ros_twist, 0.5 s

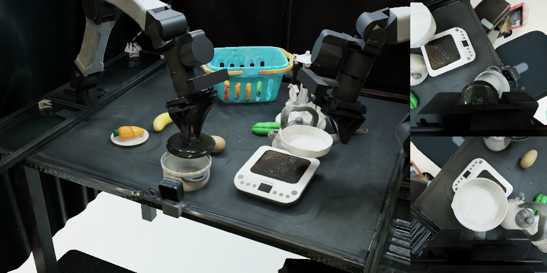R -67 -302 107, -18 23 -96, 78 62 0, 22. L -185 19 98, -20 -42 -89, -90 44 -1, 23. Camera -1070 -435 656, 79 37 -49, 42 -91 -1

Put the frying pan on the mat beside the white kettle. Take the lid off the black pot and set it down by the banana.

right_twist: {linear: {x: 0.106, y: -0.062, z: 0.019}, angular: {x: -0.04, y: -0.01, z: 0.28}}
right_gripper: {position: 0.000}
left_twist: {linear: {x: 0.098, y: 0.028, z: -0.006}, angular: {x: 0.02, y: -0.01, z: 0.00}}
left_gripper: {position: 0.000}
